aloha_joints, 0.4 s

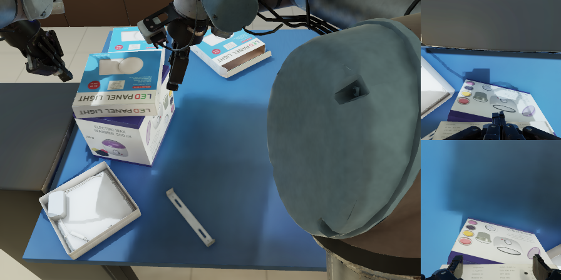R joints 108 -62 78 -111 -71 -74, 594 123 188, -2 34 -94, -100 -6 0, 88. L joints 91 -76 95 -111 -110 88, 581 360 201, 3 -35 -94, 100 6 1, 2. Camera -5 -11 700, 63 6 -78, 5 -100 -4
[1.588, -1.318, 1.654, -1.930, -1.914, 1.541, 0.02, 1.891, -1.080, 1.365, -1.946, -1.240, -1.284, 1.00]

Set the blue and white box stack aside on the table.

[1.549, -1.320, 1.705, -1.990, -1.913, 1.499, 0.02, 1.925, -1.047, 1.361, -1.985, -1.244, -1.247, 1.00]
